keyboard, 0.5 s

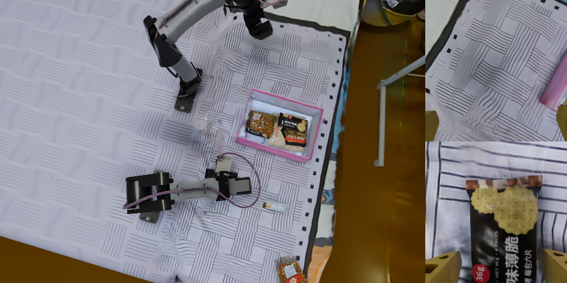R 33 1077 81, 3 94 35, 99 1 -12, 65. L 156 776 554, 50 86 13, 26 0 -96, 94. Camera 1097, 0 98 20, 100 0 0

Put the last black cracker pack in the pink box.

R> r1
